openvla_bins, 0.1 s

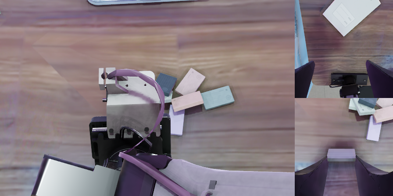R -18 74 690, 0 -42 91, 100 -4 -1, 43. L -390 -127 467, -2 -12 99, 100 -2 2, 87. Camera 708, 1 -34 -94

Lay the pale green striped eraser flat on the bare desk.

128 129 130 128 128 128 98 128 128 128 128 128 128 255
